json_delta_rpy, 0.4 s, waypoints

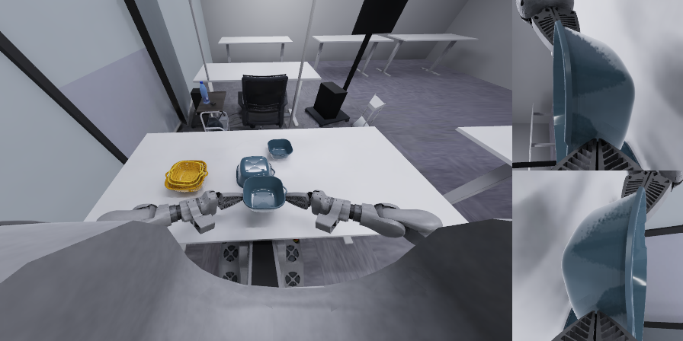R 193 -95 120, 44 83 -35, 27 25 93, 0. L 190 88 124, 43 -83 -34, -26 24 -93, 0. Base. Head 0 51. Camera -113 25 672, 63 0 -77, 0 -100 -1

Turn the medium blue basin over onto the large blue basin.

{"right": {"position": {"x": -6.9, "y": 0.4, "z": 49.9}, "rotation": {"roll": 4.7, "pitch": 13.4, "yaw": 3.2}}, "left": {"position": {"x": -7.0, "y": -0.4, "z": 52.8}, "rotation": {"roll": -5.3, "pitch": 13.5, "yaw": -3.5}}, "head": {"pan": 0.0, "tilt": -0.2}}
